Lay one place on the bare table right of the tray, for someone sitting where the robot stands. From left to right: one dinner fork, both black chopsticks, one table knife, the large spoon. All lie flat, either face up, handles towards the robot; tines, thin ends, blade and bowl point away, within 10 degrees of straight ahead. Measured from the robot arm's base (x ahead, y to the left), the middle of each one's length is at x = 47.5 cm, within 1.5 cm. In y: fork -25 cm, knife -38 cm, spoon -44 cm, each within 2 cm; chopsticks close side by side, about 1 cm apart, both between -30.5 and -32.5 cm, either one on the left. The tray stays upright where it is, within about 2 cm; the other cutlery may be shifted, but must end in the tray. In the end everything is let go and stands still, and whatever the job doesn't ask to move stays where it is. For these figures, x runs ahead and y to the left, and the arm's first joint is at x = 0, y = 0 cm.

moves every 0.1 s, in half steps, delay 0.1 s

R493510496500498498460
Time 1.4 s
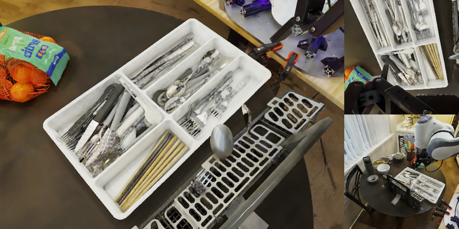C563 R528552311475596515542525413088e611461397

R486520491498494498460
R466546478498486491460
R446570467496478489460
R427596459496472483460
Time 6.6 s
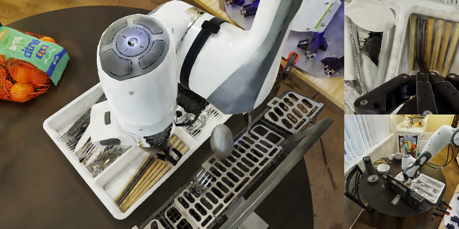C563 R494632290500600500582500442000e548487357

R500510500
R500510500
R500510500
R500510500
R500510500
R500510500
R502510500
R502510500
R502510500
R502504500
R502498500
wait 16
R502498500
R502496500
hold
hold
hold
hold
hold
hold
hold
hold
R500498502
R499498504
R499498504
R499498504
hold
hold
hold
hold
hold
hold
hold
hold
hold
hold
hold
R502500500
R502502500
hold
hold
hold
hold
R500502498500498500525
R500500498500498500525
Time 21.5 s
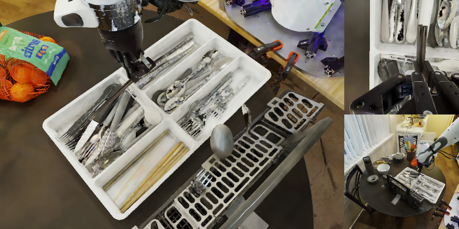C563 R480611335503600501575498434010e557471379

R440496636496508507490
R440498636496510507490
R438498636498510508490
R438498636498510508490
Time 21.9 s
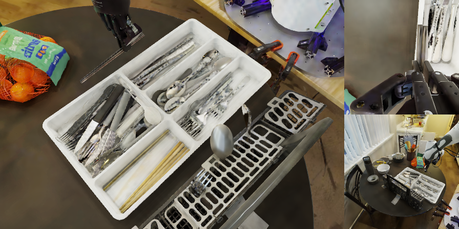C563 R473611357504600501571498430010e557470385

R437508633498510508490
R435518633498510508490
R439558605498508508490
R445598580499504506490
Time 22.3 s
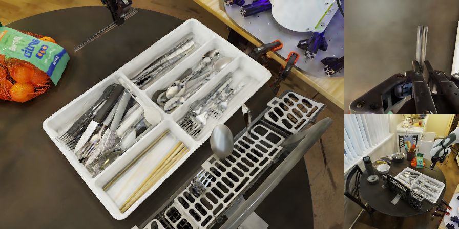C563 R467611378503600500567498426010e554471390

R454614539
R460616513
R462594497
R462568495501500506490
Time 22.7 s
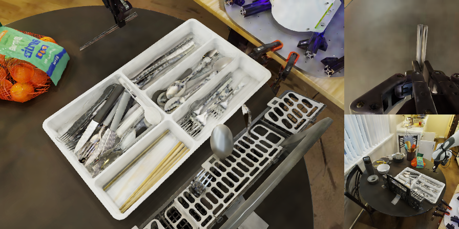C563 R466624383503600500566497425010e547475392

R464548498501500506490
R464538498500498508490
R466528498502498509490
R469522499503498507490
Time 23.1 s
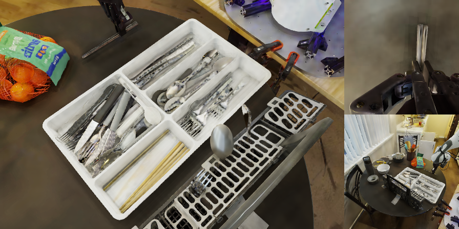C563 R465630383503600499566497425010e542479392

R471516500503498507490
R471514500503498507490
R471512500503498507490
R471514500503498507490
R471514500503498507490
R471514500503498507490
R473514500503498507490
R473514500503498507490
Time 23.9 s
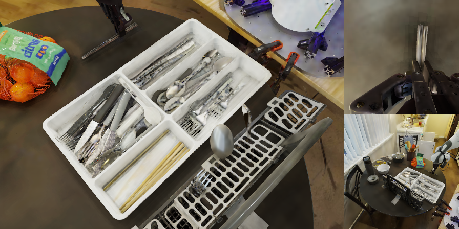C563 R464631383503600499566498425010e541480392

R477514501
R479512501
R481510502
R485508503
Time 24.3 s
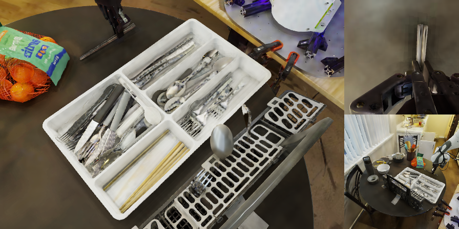C563 R463631382501600499566498425010e541481392

R487506503
R489506504
R489506504
R489506504
R489506502
R489506502
R491504502
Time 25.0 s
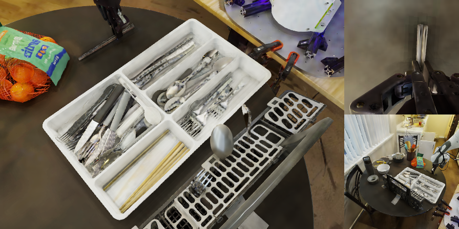C563 R462632382501600499567499425010e540481391

R493504503
R493504503
R495504503
R495504503
R495502503
R495502503
R495502503
R495502503
R495502503
R495502503
R496502501
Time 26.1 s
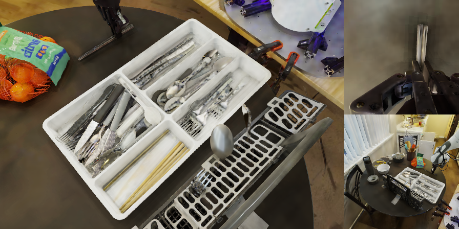C563 R462632383500600500567500426010e540482391

hold
hold
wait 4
R500502500500502500514
hold
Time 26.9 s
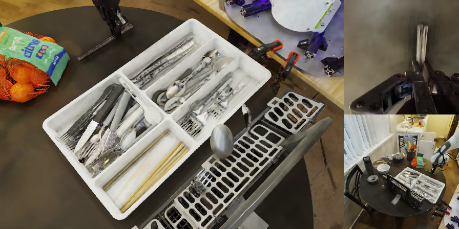C563 R461632383500600500567500426010e540482391

hold
R500500500500502500496
R500500500500500500490
R500498500500500500492
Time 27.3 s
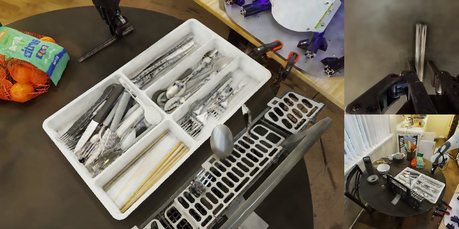C563 R461632383500600500567500426014e539482391

hold
hold
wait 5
R502500500500500500485
R502500500500500500485
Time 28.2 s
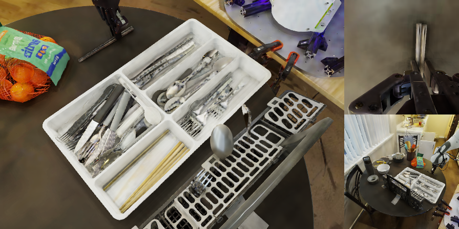C563 R461632383500600500567500426012e539482391

R502500500500500500488
hold
hold
hold
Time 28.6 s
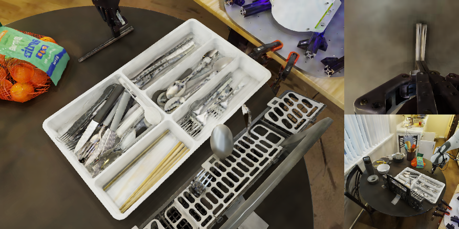C563 R461632383500600500567500426000e539482391

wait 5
R502502500
R502504500
R502508500
R502510500
R502510500
R500508500
R500506500
R500506500
R500506500
R500506500
R500506500
R500504500
R500504500500500500514
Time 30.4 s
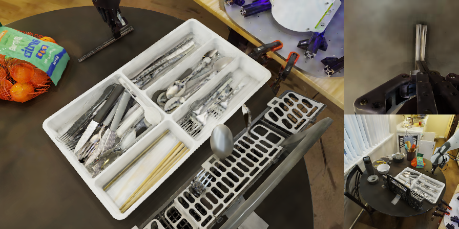C563 R461633383500600500567500426000e539482391

R502504500
R502506500
R504506499498500498493
R504506499498500498490
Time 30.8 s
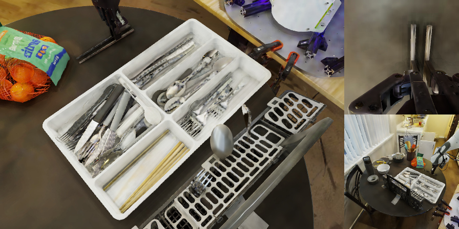C563 R461633383499600500567501426013e539482391

R504506499498500498491
R504506499
R504506499
R504506499
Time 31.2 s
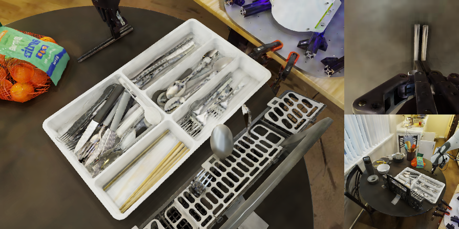C563 R461633383499600500567501426004e539482391

R504506499
R504506499
R504506499
R504506499
R504506499
R504506499
R504504499
R504506499
R504506499
R504506499
R504504499
R504504499
R502502498
R500500500
R508488500
R514476501
R516456502
R518438502
R525398498
R532364493
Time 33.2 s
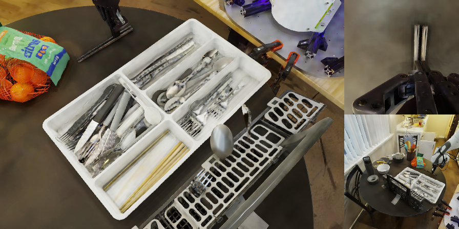C563 R461630383499600500567501426004e542480391

R559362466
R586374439
R614412413498498498496
R628444398499498496514
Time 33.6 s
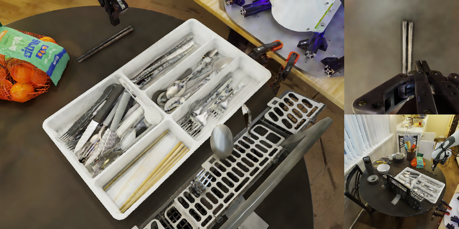C563 R467616377499600500568501426003e552472390

R633464393501498496510
R629472394500498498511
R622472398
R615472401499498504500
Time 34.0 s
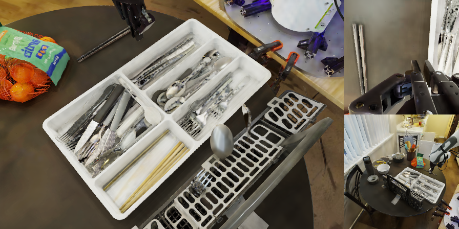C563 R485615360502600500570499428013e562467386

R612472402
R610472402499498504500
R610472402
R608472402
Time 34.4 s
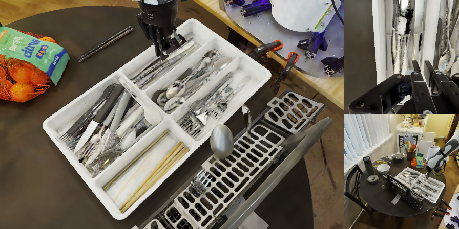C563 R499614346502600501571499430013e568465383

R607474401497500505500
R607474401
R601490406497500503500
R596506411
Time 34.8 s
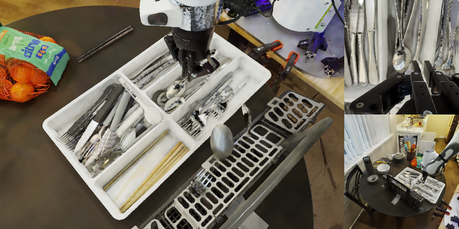C563 R515614330502600501572499431013e574464380

R568534437
R542560460
R516564483
R503560495
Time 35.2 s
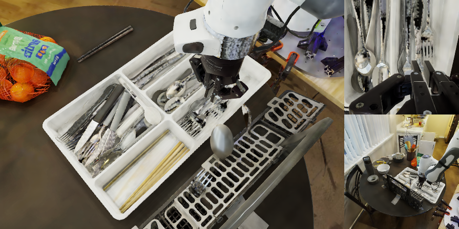C563 R526620320501600500573500431013e572465376

R494546499
R489532495
R488514491
R488502489
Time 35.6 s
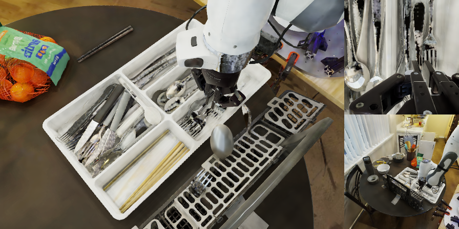C563 R527628321502600500572499431013e566469372

R488494489
R488490491
R489490493
R494492499
